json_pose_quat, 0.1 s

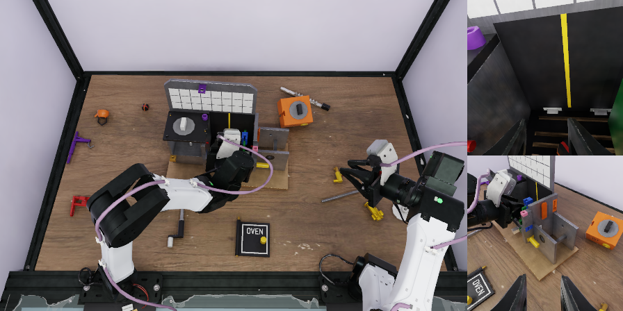R 214 -244 267, 65 66 -37, 71 -70 0, 23. L 375 50 122, 95 8 -30, 3 -99 -14, 30. Camera -178 25 979, 51 -1 -86, 0 -100 1
{"right": {"position": [0.214, -0.244, 0.267], "rotation": [0.216, -0.765, -0.319, -0.516], "gripper": 0.023}, "left": {"position": [0.375, 0.050, 0.122], "rotation": [0.067, -0.806, 0.027, -0.588], "gripper": 0.030}}

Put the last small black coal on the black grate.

{"right": {"position": [0.215, -0.244, 0.267], "rotation": [0.215, -0.765, -0.319, -0.516], "gripper": 0.022}, "left": {"position": [0.304, 0.050, 0.142], "rotation": [0.068, -0.806, 0.030, -0.587]}}
